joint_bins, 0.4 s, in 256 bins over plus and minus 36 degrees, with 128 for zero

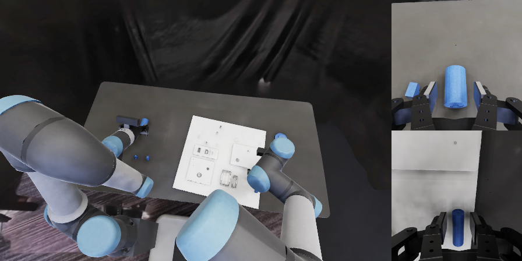R joints -217 -99 148 -129 -96 -30, 264 -314 30, -20 2 -98, -11 -99 1, 29. L joints -203 -68 153 -218 -78 -12, 474 253 62, 70 -7 -71, -9 -100 0, 44. Camera 40 -42 951, 44 3 -90, 10 -100 2

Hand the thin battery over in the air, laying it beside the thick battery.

127 121 125 138 128 127 0 128 128 128 128 128 128 133
